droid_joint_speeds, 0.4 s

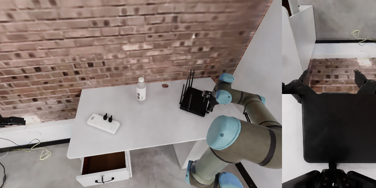R joints 56 -92 110 -108 -88 94, 458 -608 15, 2 4 -100, 80 -60 0, 1. L joints 71 -126 111 -103 -82 -15, 376 529 241, 48 -2 -88, 2 100 -1, 88. Camera -117 -16 817, 72 -12 -69, -16 -99 0

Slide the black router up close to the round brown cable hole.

[0.05, 0.00, 0.00, -0.01, -0.01, 0.12, 1.00, 0.00, 0.00, 0.00, 0.00, 0.00, 0.00, 0.00]
